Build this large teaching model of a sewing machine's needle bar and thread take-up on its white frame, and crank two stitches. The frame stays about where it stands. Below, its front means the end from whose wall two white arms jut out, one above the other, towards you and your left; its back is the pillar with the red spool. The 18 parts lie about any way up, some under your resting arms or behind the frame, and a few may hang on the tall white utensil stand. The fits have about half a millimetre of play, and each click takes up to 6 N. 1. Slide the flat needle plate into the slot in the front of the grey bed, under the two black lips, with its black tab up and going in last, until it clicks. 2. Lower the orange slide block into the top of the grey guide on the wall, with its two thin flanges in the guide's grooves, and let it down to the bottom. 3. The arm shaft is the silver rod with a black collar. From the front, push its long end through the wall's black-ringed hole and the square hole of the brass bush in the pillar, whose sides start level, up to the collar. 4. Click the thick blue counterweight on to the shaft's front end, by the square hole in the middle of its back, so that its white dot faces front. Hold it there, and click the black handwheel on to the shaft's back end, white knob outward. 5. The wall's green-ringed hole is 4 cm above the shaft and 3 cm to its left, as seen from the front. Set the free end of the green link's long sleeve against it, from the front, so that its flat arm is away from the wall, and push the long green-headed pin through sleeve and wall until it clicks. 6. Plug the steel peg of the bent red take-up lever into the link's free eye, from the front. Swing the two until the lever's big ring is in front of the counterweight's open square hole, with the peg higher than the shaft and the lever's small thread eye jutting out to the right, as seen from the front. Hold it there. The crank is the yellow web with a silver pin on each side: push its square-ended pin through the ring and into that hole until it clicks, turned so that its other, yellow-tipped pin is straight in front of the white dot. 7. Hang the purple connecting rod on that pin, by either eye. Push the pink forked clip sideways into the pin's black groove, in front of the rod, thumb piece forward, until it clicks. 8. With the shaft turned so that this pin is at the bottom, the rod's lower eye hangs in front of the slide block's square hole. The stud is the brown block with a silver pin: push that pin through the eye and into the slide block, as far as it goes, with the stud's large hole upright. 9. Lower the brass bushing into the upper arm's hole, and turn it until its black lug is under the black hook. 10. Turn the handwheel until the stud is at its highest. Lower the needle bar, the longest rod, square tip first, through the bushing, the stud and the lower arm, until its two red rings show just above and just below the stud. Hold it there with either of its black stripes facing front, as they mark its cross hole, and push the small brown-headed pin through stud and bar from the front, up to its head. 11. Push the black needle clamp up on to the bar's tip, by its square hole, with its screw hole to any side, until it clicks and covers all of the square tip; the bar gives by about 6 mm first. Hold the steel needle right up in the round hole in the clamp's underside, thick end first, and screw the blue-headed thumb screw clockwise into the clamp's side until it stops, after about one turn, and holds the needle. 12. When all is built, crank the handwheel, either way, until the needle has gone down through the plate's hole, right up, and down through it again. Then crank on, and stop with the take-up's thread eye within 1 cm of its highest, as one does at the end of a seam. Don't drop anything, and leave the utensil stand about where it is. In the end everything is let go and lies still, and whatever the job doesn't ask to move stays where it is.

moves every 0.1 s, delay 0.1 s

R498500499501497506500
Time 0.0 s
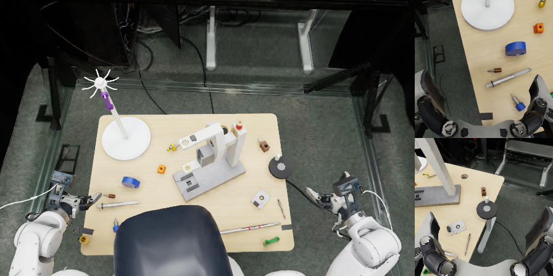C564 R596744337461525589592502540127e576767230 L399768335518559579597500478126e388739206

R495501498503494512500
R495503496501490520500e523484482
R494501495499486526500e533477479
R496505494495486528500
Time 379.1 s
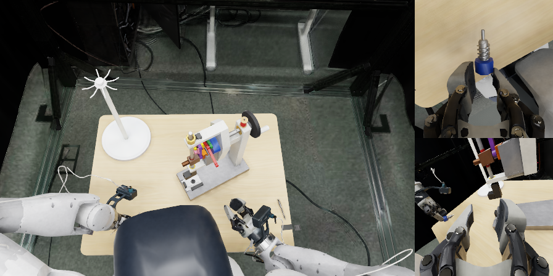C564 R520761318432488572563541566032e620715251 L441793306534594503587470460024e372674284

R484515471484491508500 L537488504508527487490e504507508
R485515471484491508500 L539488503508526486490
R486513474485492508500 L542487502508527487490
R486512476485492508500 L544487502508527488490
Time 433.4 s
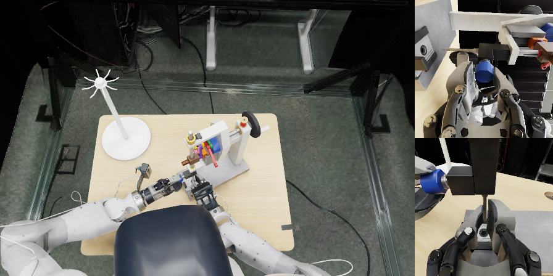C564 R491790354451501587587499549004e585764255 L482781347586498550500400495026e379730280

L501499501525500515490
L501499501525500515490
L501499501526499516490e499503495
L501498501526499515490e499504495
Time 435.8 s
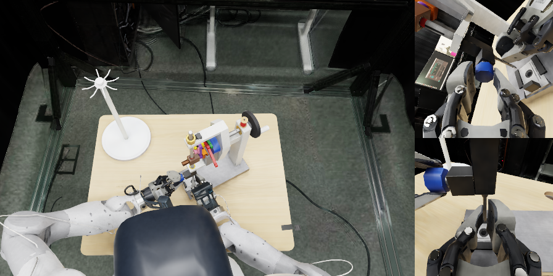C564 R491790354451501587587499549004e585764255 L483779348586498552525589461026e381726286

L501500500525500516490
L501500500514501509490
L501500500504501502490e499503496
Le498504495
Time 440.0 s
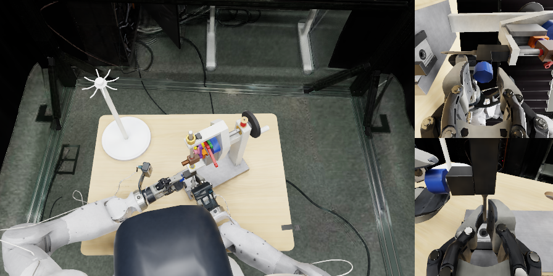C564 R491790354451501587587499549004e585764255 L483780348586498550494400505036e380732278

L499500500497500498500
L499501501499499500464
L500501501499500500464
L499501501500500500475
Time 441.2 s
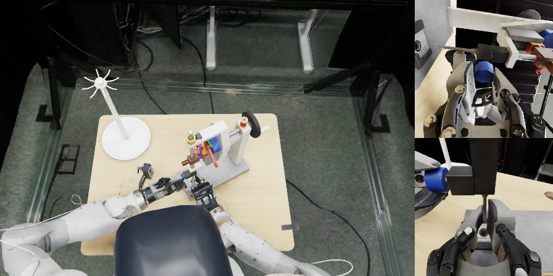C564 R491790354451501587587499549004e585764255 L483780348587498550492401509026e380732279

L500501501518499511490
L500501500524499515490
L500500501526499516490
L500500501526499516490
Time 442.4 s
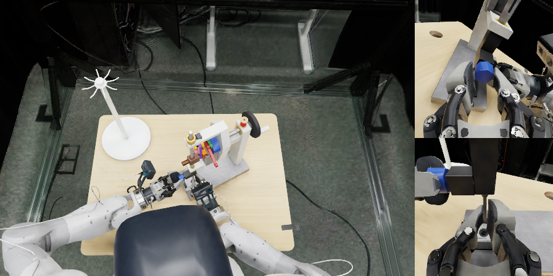C564 R491790354451501587587499549004e585764255 L484780349587499550545459421026e380732279

L500499501527499516490
L501499501527499516490
L501498501515500509490
L501498500504500502490
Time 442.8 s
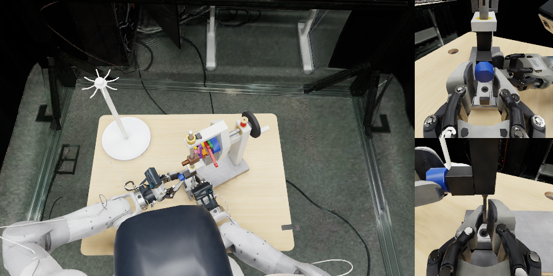C564 R491790354451501587587499549004e585764255 L483780349586499550550502414026e380731280

hold
hold
hold
hold
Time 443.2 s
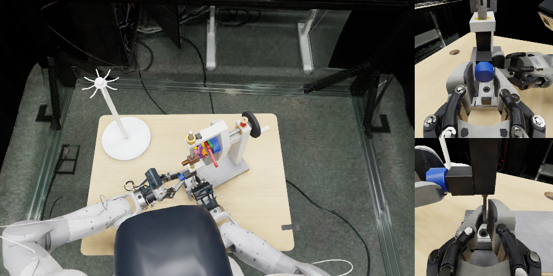C564 R491790354451501587587499549004e585764255 L483780349586499551551502414026e380731280

L500499500509500505490
L500499500519500511490
L501499500522500513490
L501499500522500513490
L501500500512500508490
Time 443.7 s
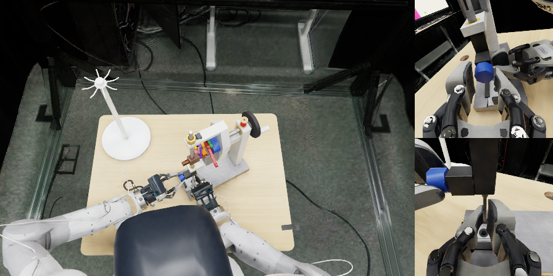C564 R491790354451501587587499549004e585764255 L483779349586498551548537420028e380730281

L501500500503500502490
hold
hold
R500500500500499500514 L501500500500500500514
R500500500500499500512 L501500500500500500512
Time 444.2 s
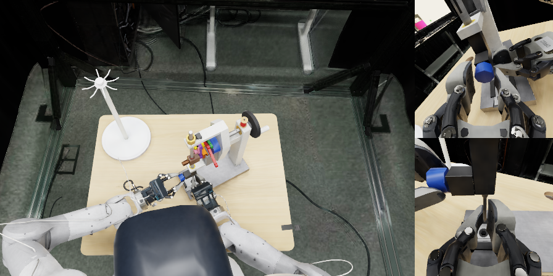C564 R491790354451501587587499549005e585764255 L483779349586498551547540421028e380730281

R500500500500500500509 L501500500500500500510
hold
R502500501
R501500501
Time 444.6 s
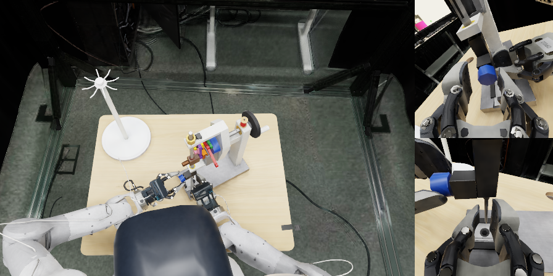C564 R491790353450501587587499550014e585763255 L484779349586498551547540421038e380729281

hold
R505500495 L494501497
R508499491 L489501494
R508501489 L487502492
R506502493 L493503493
R505503494 L494503495
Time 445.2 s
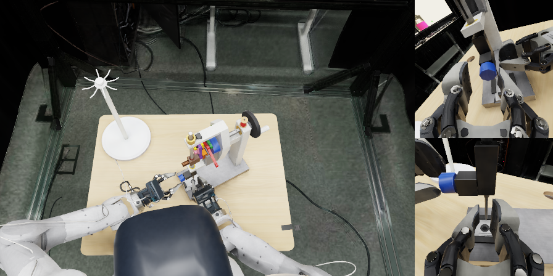C564 R493789350450500587587499550014e587762253 L480779347586498551547540421038e378728280

R505502495 L494503495
R506502495 L493503495
R506502495 L494503494
R505502495 L494503495
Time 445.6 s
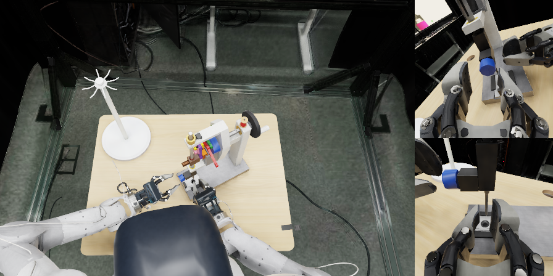C564 R494789348450500587587498550014e589761252 L478779346586498551547540421038e377728279

R505503495 L494503495
R505503496 L495502495
R504503498 L497503496
R503502499 L499503497
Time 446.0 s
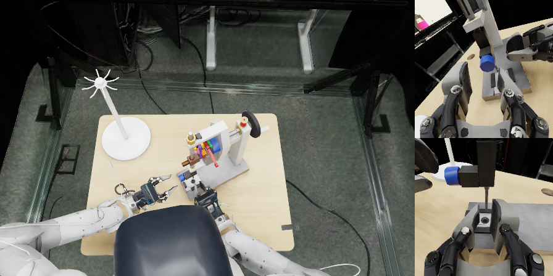C564 R495789346450500587587499550014e590761251 L476779345586498551547540421038e376727278

R502502500 L499503498
R502502500 L499502499
R502502500 L499502499
R502503500 L499502499
R502503501 L499502499
R502503501 L499502499
R502503501 L499502499
R502503501 L499502499
R502503500
R502502500
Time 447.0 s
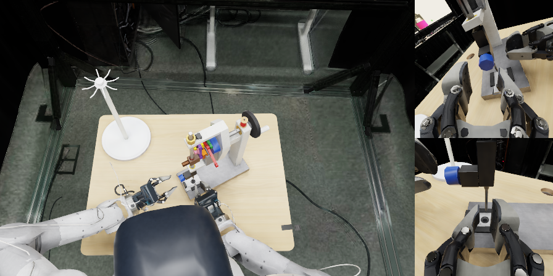C564 R495789346451500587587498549014e590761251 L476779345586498551547540421038e376727278

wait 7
R505497504502500499500 L499498501499501500500
R510494507505500498500 L497496501499501499500
R522486514511500495505 L495490504499502498500
R532481518515500493505 L494487505498503497500
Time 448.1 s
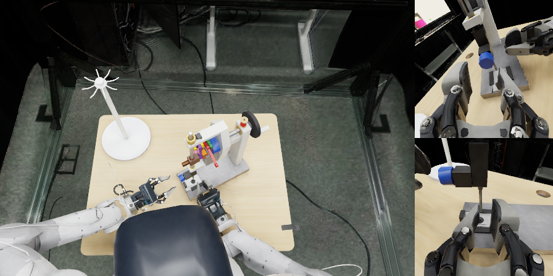C564 R499788347451497587587494549015e592759251 L475779344587499549546538420038e375726277

R541477521518500492515 L492484508498504496500
R544475520519500491513 L491484508497505496500
R546473519520499489517 L489483510497505496500
R545471518521498488511 L488481510497505495500
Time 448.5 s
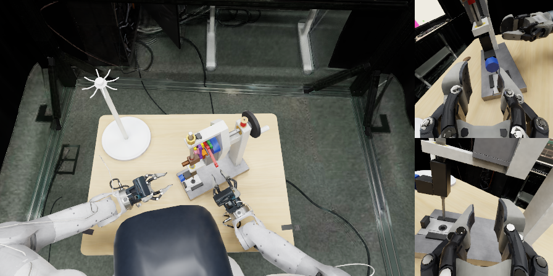C564 R515779354449482584585472545031e599753252 L472774346590496543542531415038e374724278

R545469517522497487507e515483502 L487480510496506494500
R545468516522496486500e514483502 L487479511496507494500
R546468515522496485500 L486479512496507494500
R544468514523495483500 L486479511495507494500
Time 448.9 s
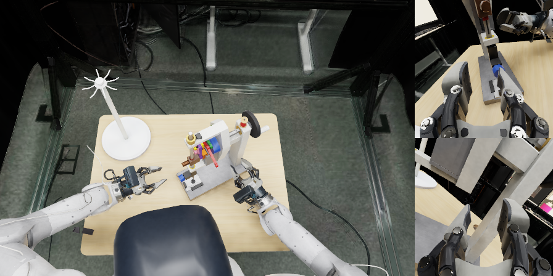C564 R532766359440468573574444537040e605746254 L467767348594491534535520409038e373721279

R541467514522494481500 L487480510495506494500
R539468515521493479500 L489480510496506494500
R535468516520493478500 L490482509497506495500
R533469517519493477500 L490483509497505495500
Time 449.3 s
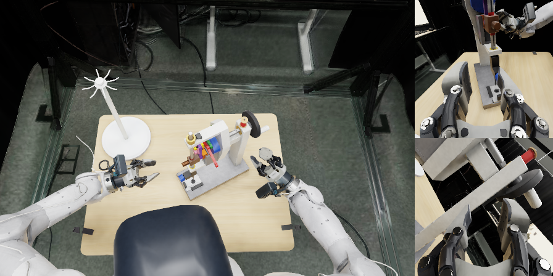C564 R549753364421469553547414520040e610737260 L462759352596485525526509404038e374719282

R529468519517492476500 L491484508497505496500
R528467522516493476500 L492485508498504496500
R523466522512494478500 L493486507498504497500
R519468521509495480500 L493487506498504497500
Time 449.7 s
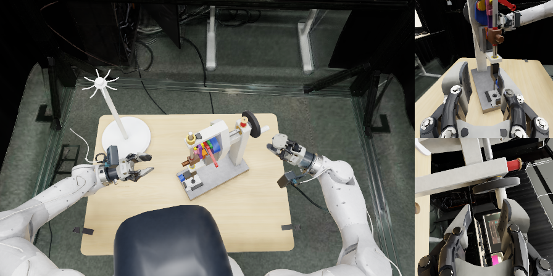C564 R558744369409488539516402507040e611732267 L459755354596481520521503402038e375718283

R508476515506497487500 L494488506499503498500
R499484511503499494500 L495489505499502498500
R495495505 L497492503
R498498502 L500496502
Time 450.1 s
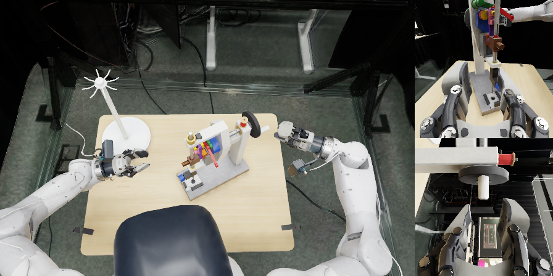C564 R560736374406500535500400501040e610728273 L456751355596478517517499402038e375717285

L501498501
L501498501
L501498501
L501498501
L501498501
L501498501
L502498501
L502498500
L501498500
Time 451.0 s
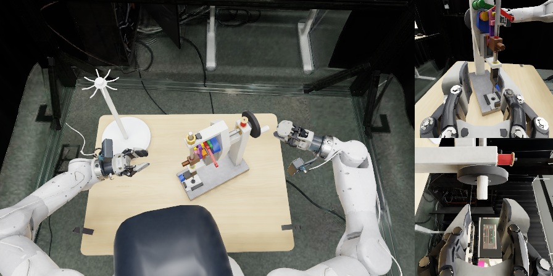C564 R560736374406501535500400501040e610728273 L456750356596478517517499401038e375717285

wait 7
R497500501
R493500502
R489500504
R488499504
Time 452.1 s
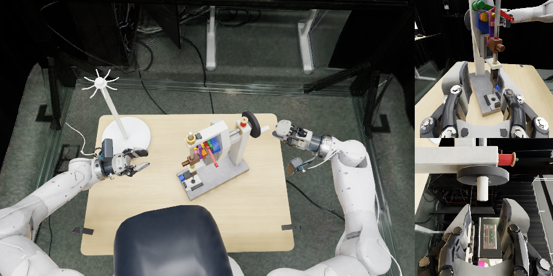C564 R559737375406501535500400501040e610728274 L456750356596478517517500401038e375717285

R489499503
R493499501
R494500501
R494500502
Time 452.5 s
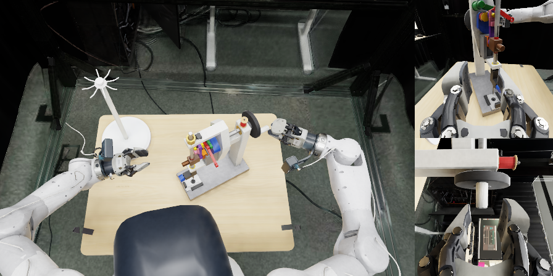C564 R556737376406501535500400501040e609729275 L456750356596478517517500401038e375717285

R493500502
R493499502
R493499502
R495499501
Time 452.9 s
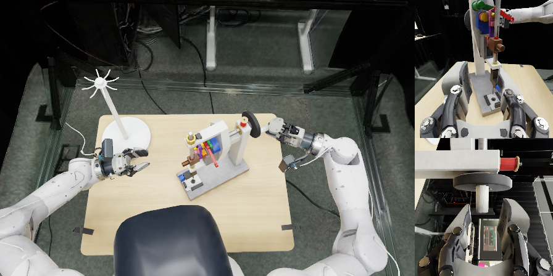C564 R553737377406501535500400501040e609729275 L456750356596478517517500401038e375717285

R497500500
hold
R499500500500500500495
R499500500500500500495
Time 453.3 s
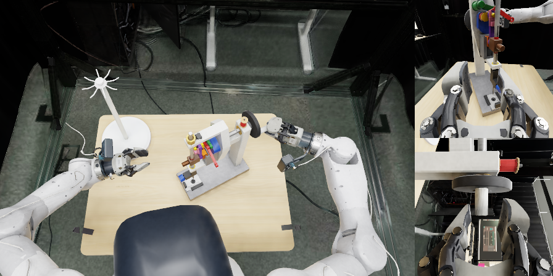C564 R552736377406501535500400501039e608729276 L456750356596478517517500401038e375717285

R499500500500500500492
R499500500500500500492
R500500500500500500492
R500500500500500500492
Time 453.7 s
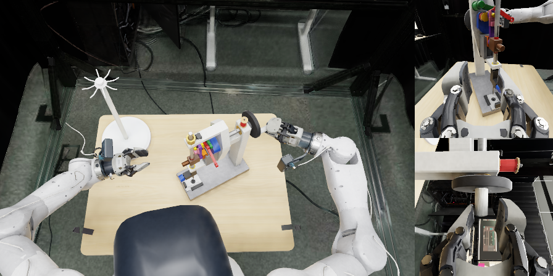C564 R552736378406501535500400501030e608729276 L456750356596478517517500401038e375717285

R500500500500500500492
R500500500500500500492
R500500500500500500492
R500499500500500500492
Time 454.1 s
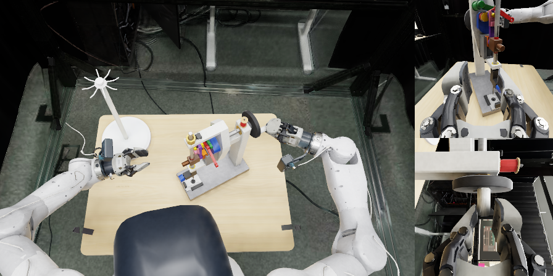C564 R552737377406501535499400501019e608729276 L456750356596478517517500401038e375717285

R500499500501500500492
R500499500501500500495
R500499500500500500495
R500499500500500500506
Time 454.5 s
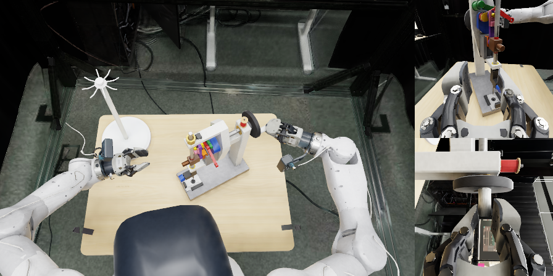C564 R552737377406501535499400501017e608729276 L456750356596478517517500401038e375717285

hold
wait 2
R500494501
R499489502
R496483507
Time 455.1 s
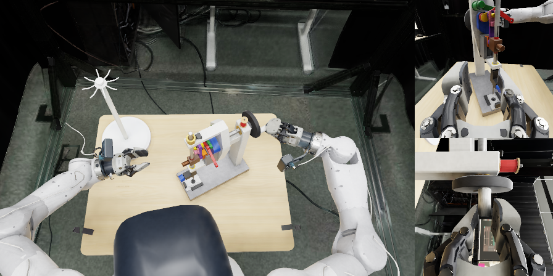C564 R552736378406501535499400501017e608729276 L456750356596478517517500401038e375717285

R494480511
R491483516
R490488518
R489495520
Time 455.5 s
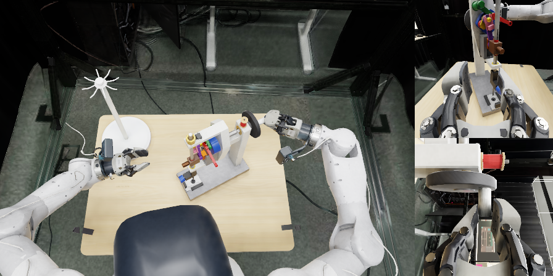C564 R549729382406501535499400501017e606728280 L456750356596478517517500401038e375717285

R489500520
R489507519
R490511518
R492517515
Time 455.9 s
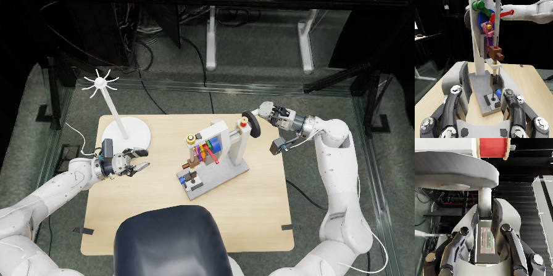C564 R545730390406501535499400500017e600729288 L456750356596478517517500401038e375717285

R494521511
R498524506
R500526501
R504527495
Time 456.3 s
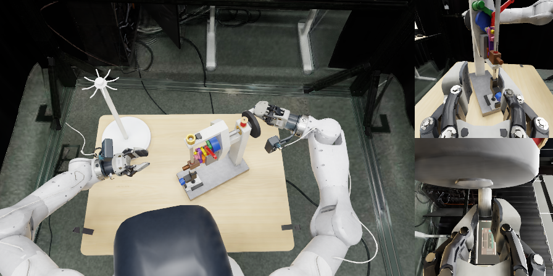C564 R543736394406500535500400499017e596730292 L456750356596478517517500401038e375717285

R506528490
R509524483
R511519479
R512509478
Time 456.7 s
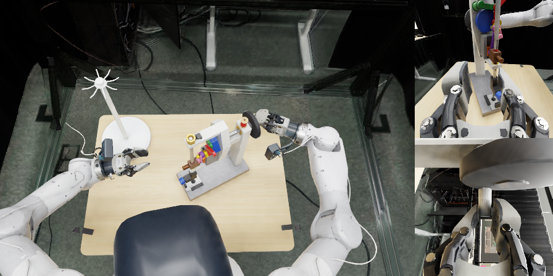C564 R546746389407501536499400501018e598733288 L456750356596478517517500401038e375717285

R512502478
R511494479
R511489480
R509482484
